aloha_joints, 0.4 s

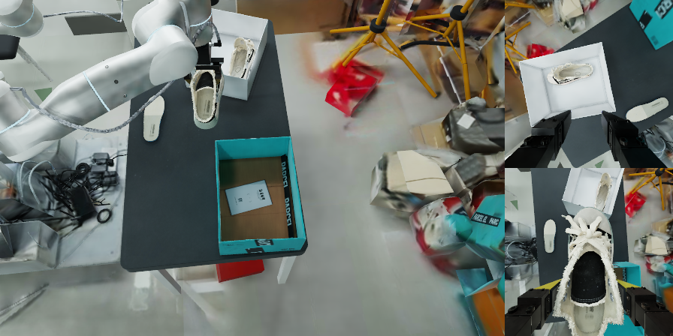R joints -129 59 22 79 -58 -5 33, 839 -114 441, 0 0 -100, 100 -6 0, 72. L joints 106 67 -14 87 79 -8 -81, 822 293 337, 3 5 -100, -51 -86 -6, 45. Camera 937 -920 1392, 3 46 -89, 100 -7 0
[1.851, 1.169, -0.241, 1.516, 1.378, -0.132, -1.412, 0.53, -2.254, 1.035, 0.391, 1.385, -1.009, -0.093, 0.581, 0.86]

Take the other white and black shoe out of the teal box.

[1.851, 1.169, -0.241, 1.516, 1.378, -0.132, -1.412, 0.53, -2.242, 0.997, 0.345, 1.417, -1.039, -0.029, 0.657, 0.37]
